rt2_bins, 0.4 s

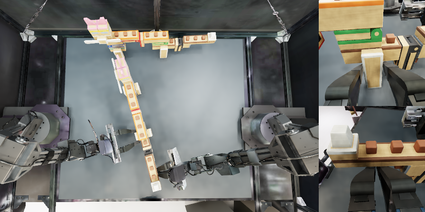R -172 3 77, -24 90 -36, 97 26 0, 0. L -34 79 64, 27 -95 -17, -96 -27 -1, 31. Camera 0 0 850, 11 -2 -99, 0 -100 2

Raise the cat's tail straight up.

0 131 129 145 128 128 127 255 128 128 128 128 128 128 255
